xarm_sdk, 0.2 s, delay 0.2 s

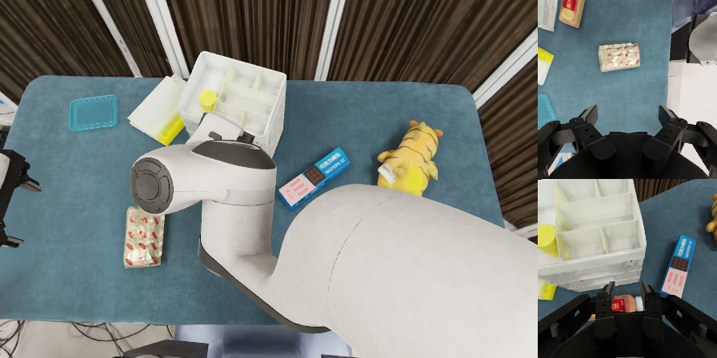R 488 86 206, 53 -19 -83, -41 -91 -6, 38. L 302 412 314, -1 0 -100, -100 -3 1, 85. Camera 192 -7 846, 36 4 -93, 9 -100 0
right.set_servo_cartesian([487.9, 86.1, 206.5, -176.1, -33.9, -26.4])
right.set_gripper_position(377)
left.set_servo_cartesian([302.1, 412.2, 314.5, 179.3, -0.2, -88.3])
left.set_gripper_position(850)

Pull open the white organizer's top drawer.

right.set_servo_cartesian([509.9, 126.2, 187.9, -178.2, -37.2, -19.7])
right.set_gripper_position(376)
left.set_servo_cartesian([303.5, 413.7, 313.6, 179.0, -0.1, -88.4])
